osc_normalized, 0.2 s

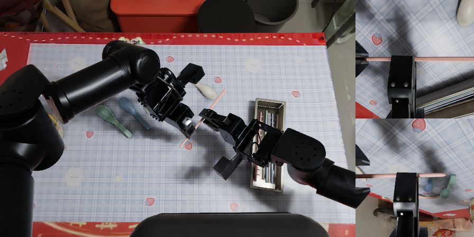R 405 -53 104, 54 68 -50, 31 39 87, 32. L 356 1 109, -31 -40 -86, -53 -68 51, 5. Camera 156 33 908, 29 0 -96, 1 -100 0

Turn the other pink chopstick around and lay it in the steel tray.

[0.011, 0.013, -0.004, 0.000, 0.000, 0.000, 1.00, 0.003, 0.010, -0.003, 0.008, -0.004, -0.006, 1.00]
